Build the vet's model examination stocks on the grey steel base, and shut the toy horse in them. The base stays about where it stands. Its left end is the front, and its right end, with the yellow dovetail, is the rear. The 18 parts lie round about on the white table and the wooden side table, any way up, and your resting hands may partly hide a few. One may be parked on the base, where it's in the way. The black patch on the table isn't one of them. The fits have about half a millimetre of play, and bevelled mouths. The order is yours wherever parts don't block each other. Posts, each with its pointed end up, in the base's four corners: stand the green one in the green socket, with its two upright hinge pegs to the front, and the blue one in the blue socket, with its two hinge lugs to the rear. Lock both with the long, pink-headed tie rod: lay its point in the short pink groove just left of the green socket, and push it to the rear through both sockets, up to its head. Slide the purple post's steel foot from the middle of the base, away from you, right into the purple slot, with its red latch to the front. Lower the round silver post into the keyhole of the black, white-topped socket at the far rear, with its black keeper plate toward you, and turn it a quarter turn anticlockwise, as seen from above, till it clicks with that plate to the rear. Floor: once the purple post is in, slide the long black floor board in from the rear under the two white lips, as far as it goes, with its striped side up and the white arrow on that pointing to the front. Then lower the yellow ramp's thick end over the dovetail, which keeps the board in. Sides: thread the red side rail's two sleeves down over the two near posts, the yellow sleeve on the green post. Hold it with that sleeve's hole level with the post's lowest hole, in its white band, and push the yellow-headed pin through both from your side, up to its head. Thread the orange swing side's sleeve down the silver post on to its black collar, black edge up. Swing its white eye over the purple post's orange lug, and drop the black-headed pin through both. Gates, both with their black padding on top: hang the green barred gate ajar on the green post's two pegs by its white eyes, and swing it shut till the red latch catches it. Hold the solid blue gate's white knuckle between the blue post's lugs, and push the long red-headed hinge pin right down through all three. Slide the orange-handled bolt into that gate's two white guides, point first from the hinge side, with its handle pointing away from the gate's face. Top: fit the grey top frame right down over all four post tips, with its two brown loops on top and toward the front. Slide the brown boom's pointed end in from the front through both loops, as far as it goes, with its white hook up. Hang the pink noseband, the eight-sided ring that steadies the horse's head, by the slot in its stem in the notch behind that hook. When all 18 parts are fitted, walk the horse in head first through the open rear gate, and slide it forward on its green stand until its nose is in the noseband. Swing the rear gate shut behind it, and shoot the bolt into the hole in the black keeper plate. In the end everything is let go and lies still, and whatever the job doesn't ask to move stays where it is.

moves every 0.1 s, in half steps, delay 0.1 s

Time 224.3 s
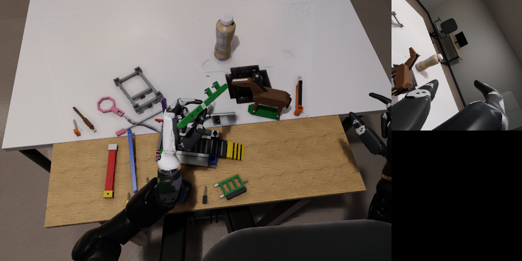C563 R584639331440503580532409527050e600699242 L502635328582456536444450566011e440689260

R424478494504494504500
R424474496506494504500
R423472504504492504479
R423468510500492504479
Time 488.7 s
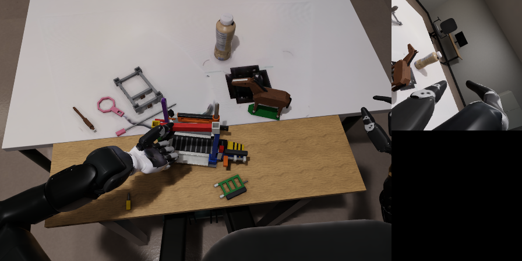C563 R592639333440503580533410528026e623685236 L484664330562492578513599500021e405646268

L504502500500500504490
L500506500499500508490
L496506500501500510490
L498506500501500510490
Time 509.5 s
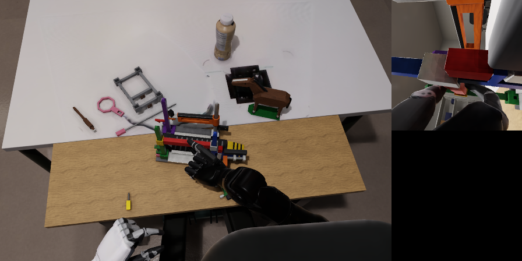C563 R492687331432481570490598517022e573693270 L479670264594527520508423564032e405676191

L500526500524494526500
L498526502524494526500e481482513
L498524502522494526500e473476518
L498526502522496528500
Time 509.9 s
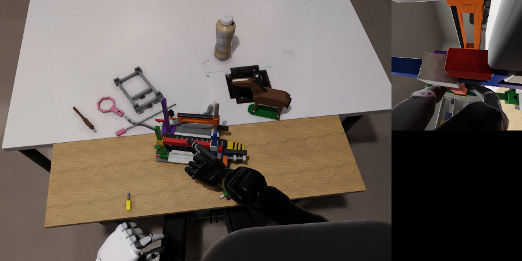C563 R492687331432481570490598517022e573693270 L479676264585543531524416549032e404674191

L496526504524496528500
L494524506524494528500e485484511
L489524509522492526500e479480514
L492526505522496528500
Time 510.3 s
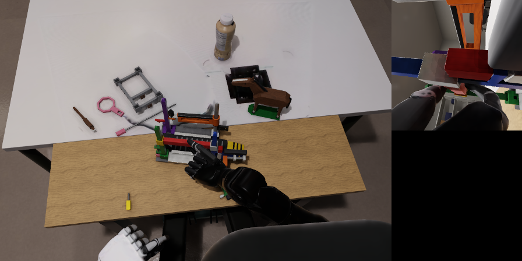C563 R492687331432481570490598517022e573693270 L478682265574553542540415535032e401672193

L491526507524496528500
L489524509524496528500
L487524513522494528500e485486513
L485526513522494528500e485484515
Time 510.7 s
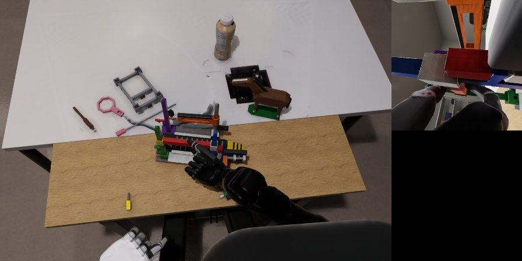C563 R492687331432481570490598517022e573693270 L477686267562558553554420525032e400670193

L485528511522498530500
L485528513522498528500
L483526517520496530500
L480526519520494530500
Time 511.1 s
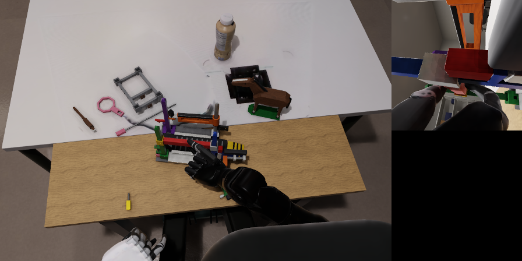C563 R492687331432481570490598517022e573693270 L474693268548562562571431514032e399669195

L476526522522494530500
L474528522520494530500
L472528524518494531500
L472528526518494531500
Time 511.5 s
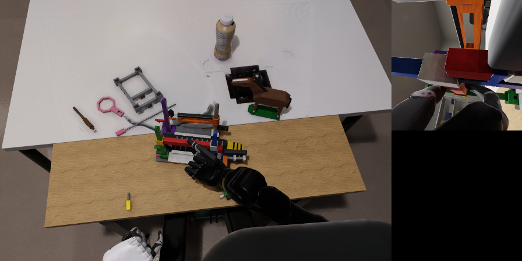C563 R492687331432481570490598517022e573693270 L469699272531562572585448508032e399669195

L470526528518494531500
L468526528516494531500
L466524529516492531500
L461524531516492531500
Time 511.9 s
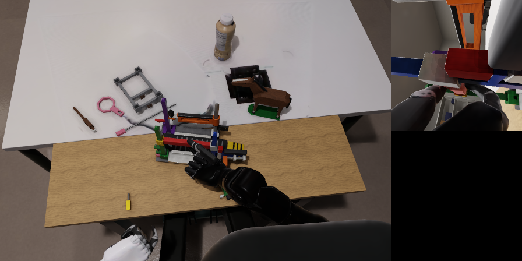C563 R492687331432481570490598517022e573693270 L462706278511558581596471507032e399670196

L462520529514492529500
L466516527512492525500
L472512522508494521500
L479508518507496517500
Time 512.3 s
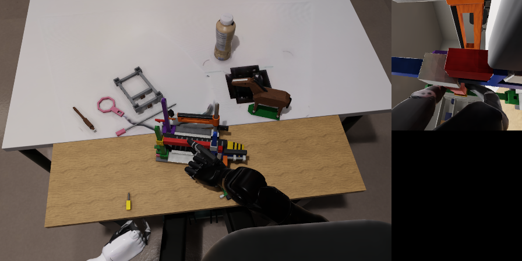C563 R492687331432481570490598517022e573693270 L456710282498553585599488510032e399670197

L483506515505496512500
L485506513503496510500
L487504509503498508500
L487504509503498508500
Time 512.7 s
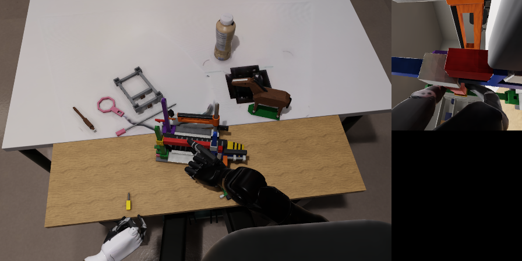C563 R492687331432481570490598517022e573693270 L453711284492550586599495512032e399671197

L487504509503498508500
L487502509503498508500
L491502507502498506500
L496500506
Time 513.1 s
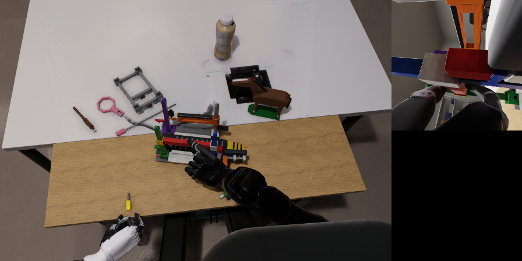C563 R492687331432481570490598517022e573693270 L451712285488549587599499514032e399671198

L498500504
hold
hold
hold
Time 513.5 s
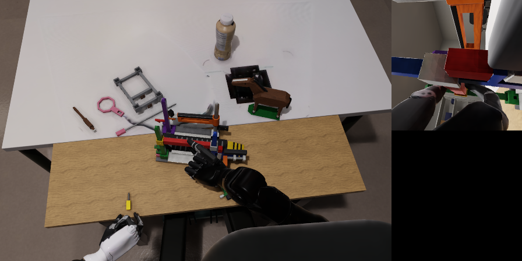C563 R492687331432481570490598517022e573693270 L451712285488549587599499514032e399671199

hold
L499502518
L497506534
L497510536
L500512530
L502512520
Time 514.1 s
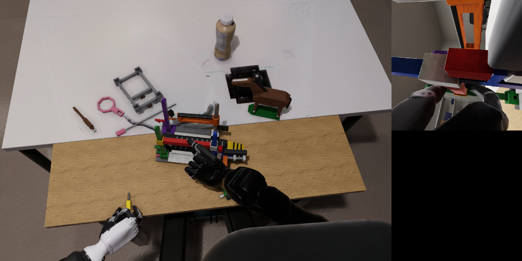C563 R492687331432481570490598517022e573693270 L449714292487548587599500515032e400673202

L503508514
L504510506500502498470
L502512502500502500470
L504508500500500500493
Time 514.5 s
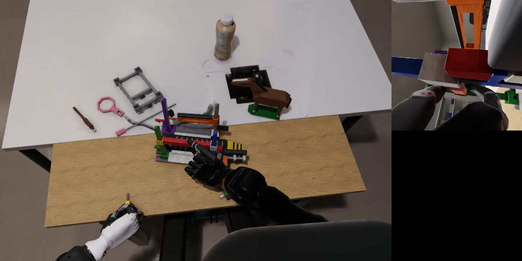C563 R492687331432481570490598517022e573693270 L449715294488547587599500514011e400675204

L502506498498500500493
L502486496498500500493
L502466496
L502452496
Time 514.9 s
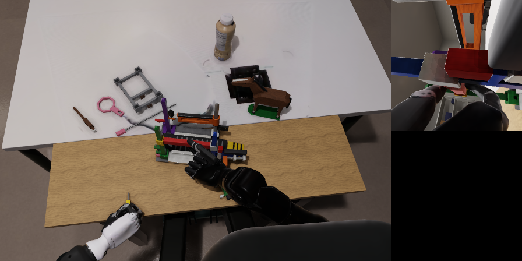C563 R492687331432481570490598517022e573693270 L450713293488549587599499514011e400674204

L498446500
L498466500
L498486500e487484507
Le494490506
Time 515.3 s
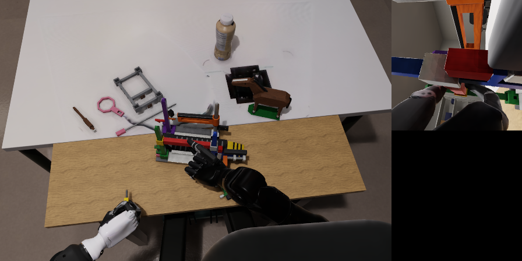C563 R492687331432481570490598517022e573693270 L450707293488548587599500514011e397670205

hold
hold
hold
R500498500
R500496500
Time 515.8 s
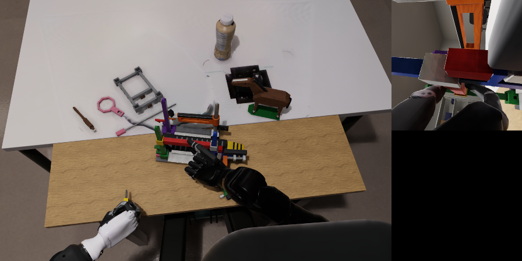C563 R492687331432481570490598517022e573693270 L450707293488548587599500514011e396669205

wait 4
R500498502
hold
R500500502
R500502504
R500502504
hold
hold
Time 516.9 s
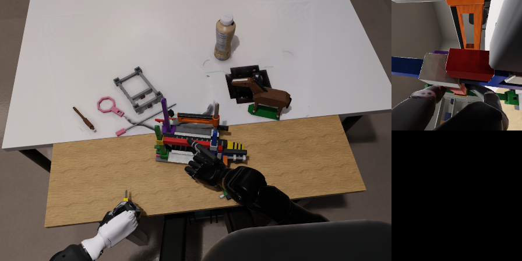C563 R492687332432481571491598517022e573693270 L450707293488548587599500514010e396669205

hold
R500504500
R500506500
R502506500
R502504500
R500504500
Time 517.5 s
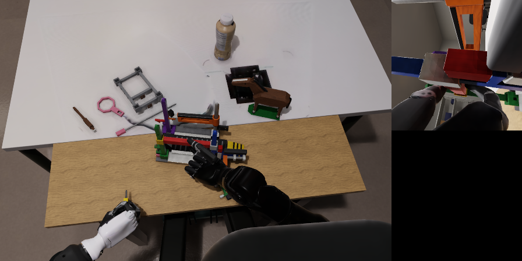C563 R492687332432481570490598517022e573693270 L450707293488548587599500514010e396669205

hold
hold
R500500500
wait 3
R500504500
R500508500
R500506500
R500504500
R500504500
R500504500
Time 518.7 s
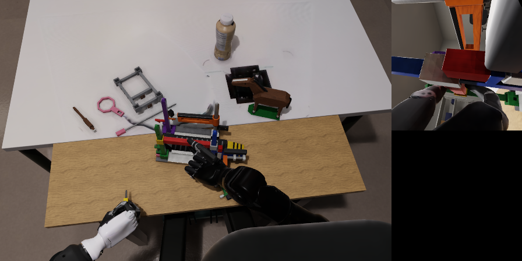C563 R492687332432481570490598517022e573693270 L450707293488548587599500514010e396669205

R500504500
R500504500
R500504500
R500504500
R502502498
R502500496
R502500496
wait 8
R500504500
R500506500
R502506500
R500504500
hold
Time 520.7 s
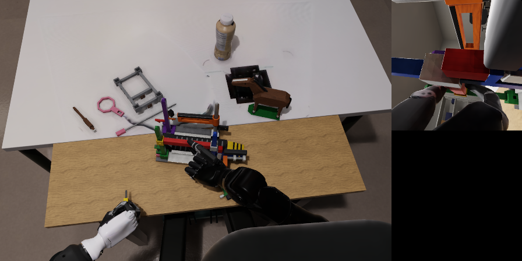C563 R492687332432480570490598517022e574694269 L450707293488548587599500514010e396669205

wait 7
R502502498
R504502498
hold
hold
hold
hold
R502500498
R504500500
hold
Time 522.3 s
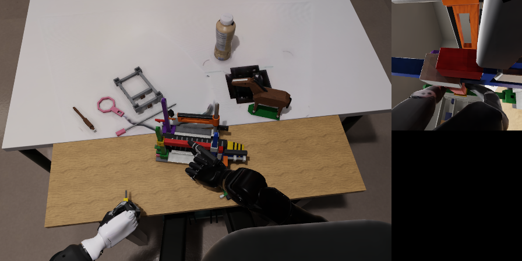C563 R493688331432481570490598517022e574694269 L450707293488548587599500514010e396669205

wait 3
R500496500
R500494500
R500494500
R500496500
hold
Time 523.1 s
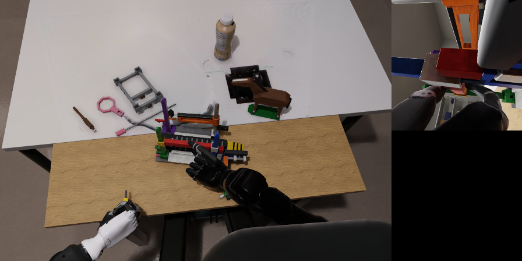C563 R493688331431481570490598517022e574694269 L450706293488549587599499514010e396669207

hold
L509468515502504498493
L520436532506508496493
L528420546512512499493
L534422551512514501493e482474573
L546438548512516499493e488480577
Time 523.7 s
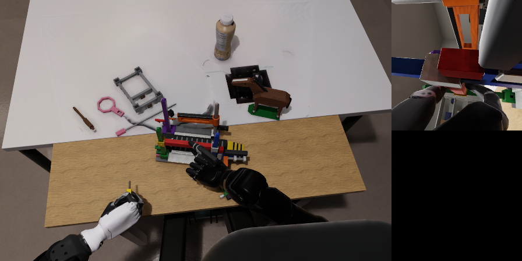C563 R493688331431481570490598517022e574694269 L456693301496545589600497506010e394667215

L553450546516520501493
L542468533512516499493
L542482531510516499493
L544494532510516499493e510502553
